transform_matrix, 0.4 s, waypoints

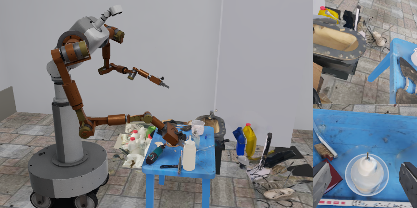R 573 -219 90, 76 5 -64, 7 -100 0, 51. L 426 430 247, 88 -1 -47, 12 -96 25, 79. Camera 571 -1777 910, -10 93 -34, 99 10 0
right matrix: 0.642 0.066 0.763 0.573 0.043 -0.998 0.050 -0.219 0.765 0.000 -0.644 0.090; gripper: 0.051
left matrix: 0.453 0.123 0.883 0.426 0.277 -0.961 -0.008 0.430 0.848 0.248 -0.469 0.247; gripper: 0.079

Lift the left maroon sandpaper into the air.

right matrix: 0.650 0.229 0.725 0.493 0.157 -0.974 0.166 -0.131 0.744 0.006 -0.668 0.122; gripper: 0.062
left matrix: 0.796 0.162 0.583 0.430 0.221 -0.975 -0.030 0.313 0.564 0.153 -0.812 0.179; gripper: 0.070
